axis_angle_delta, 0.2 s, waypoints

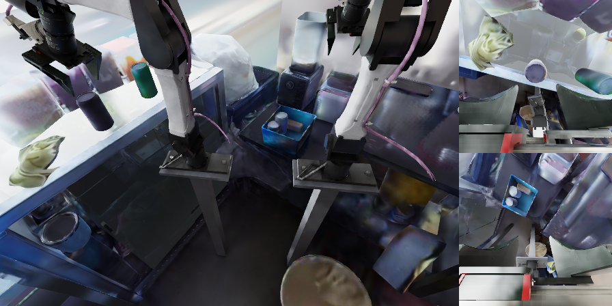R 327 -221 501, 45 -1 -89, 2 -100 2, 70. L 55 516 530, 10 49 -87, 98 -20 0, 87. Camera -423 -3 818, 65 16 -74, 16 -98 -7

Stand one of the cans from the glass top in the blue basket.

right position: -1.9 -1.3 3.1; rotation: 0.66 -0.72 -0.21 1.4; gripper: 7.0
left position: -0.4 0.2 -0.7; rotation: -0.40 -0.03 0.92 1.9
